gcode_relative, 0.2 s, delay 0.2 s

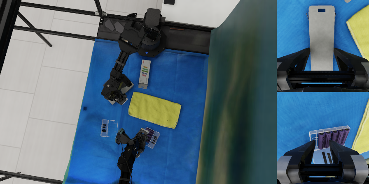R 60 -125 25, 29 25 -92, 21 93 31, 30. L -124 127 27, 19 26 -95, 78 -62 -1, 54. Camera 25 -94 1302, -3 18 -98, 99 16 0

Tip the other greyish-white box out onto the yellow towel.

T1 G91 G1 X0.2 Y0.4 Z24.6 A0.0 B0.1 C-0.3 S29.6
T2 G91 G1 X0.8 Y0.7 Z19.1 A0.2 B-0.1 C-0.5 S45.1
